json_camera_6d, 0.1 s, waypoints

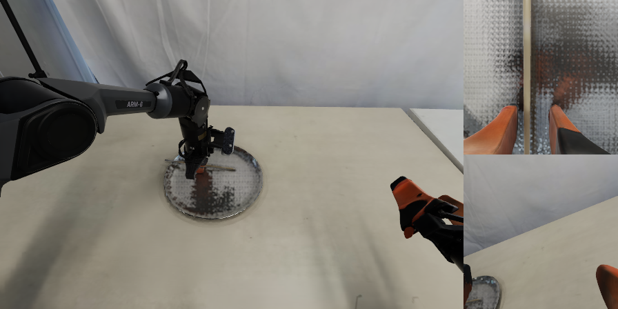R 281 60 324, -4 -61 79, 90 32 29, 100. L -86 28 630, -2 59 81, -13 80 -58, 21. Camera 483, 1 -71 -70
{"right": {"position": [0.281, 0.060, 0.324], "rotation": [0.429, -0.727, -0.536, 0.903, 0.322, 0.286], "gripper": 0.100}, "left": {"position": [-0.086, 0.028, 0.630], "rotation": [0.992, 0.117, -0.056, -0.128, 0.801, -0.585], "gripper": 0.021}}

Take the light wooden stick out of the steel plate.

{"right": {"position": [0.281, 0.060, 0.324], "rotation": [0.429, -0.727, -0.536, 0.903, 0.321, 0.286], "gripper": 0.100}, "left": {"position": [-0.089, 0.029, 0.633], "rotation": [0.991, 0.120, -0.053, -0.128, 0.807, -0.577], "gripper": 0.020}}
